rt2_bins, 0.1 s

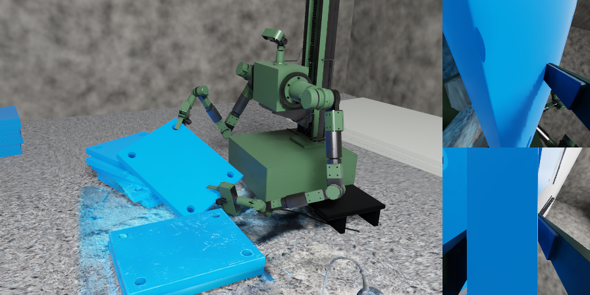R 477 -254 324, 55 62 -57, 8 64 77, 49. L 396 96 89, 51 -85 -12, 25 1 97, 75. Camera 938 1742 965, -32 -88 -34, -94 34 0

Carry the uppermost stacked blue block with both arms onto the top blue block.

0 129 128 128 129 130 130 246 128 128 129 129 129 128 153
